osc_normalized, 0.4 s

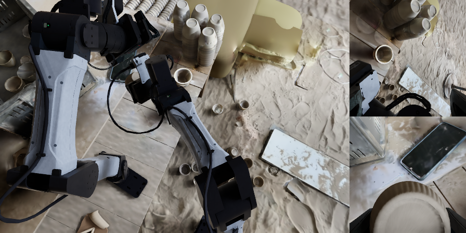R 275 303 131, 10 78 -61, 92 -30 -24, 67. L 309 273 323, 67 -17 -72, 52 -59 62, 88. Camera 48 13 785, 28 17 -94, 53 -85 0

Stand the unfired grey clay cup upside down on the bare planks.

[-0.081, 0.043, -0.235, -0.197, -0.126, 0.052, -0.28, -0.021, -0.002, -0.103, 0.333, -0.107, -0.065, -0.79]
